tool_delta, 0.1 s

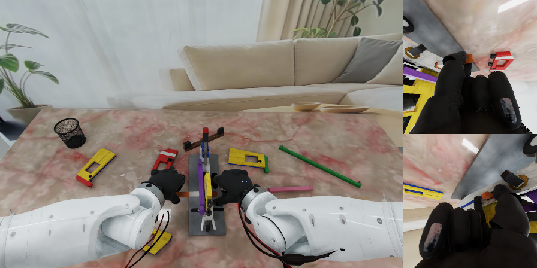R 53 615 325, -67 74 -2, 3 0 -100, 33, tips -4 -133 192, 7 -170 187, -26 -133 97, -14 -131 88, 7 -125 77. L -63 617 326, 33 94 2, -9 1 100, 11, tips -32 138 189, -30 144 180, -41 124 94, -31 126 85, -12 122 85. Camera 689, 1 73 68, 100 -1 0

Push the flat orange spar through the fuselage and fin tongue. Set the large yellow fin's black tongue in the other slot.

R500500500500500500499t500500500i500500500r500500500 L484496503501499503489t503500499i500501500r500500500
